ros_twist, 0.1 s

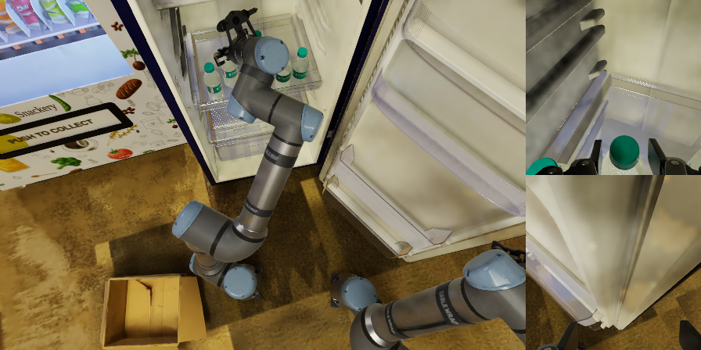R 142 -443 726, 49 -1 -87, -1 -100 0, 87. L 662 274 696, 57 49 -66, 62 -78 -5, 44. Camera 31 78 1490, 30 7 -95, 9 -100 -5

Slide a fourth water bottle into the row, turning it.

right_twist: {linear: {x: 0.000, y: 0.000, z: 0.000}, angular: {x: 0.00, y: 0.00, z: 0.00}}
right_gripper: {position: 0.088}
left_twist: {linear: {x: 0.007, y: 0.007, z: -0.011}, angular: {x: -0.05, y: 0.04, z: 0.00}}
left_gripper: {position: 0.018}
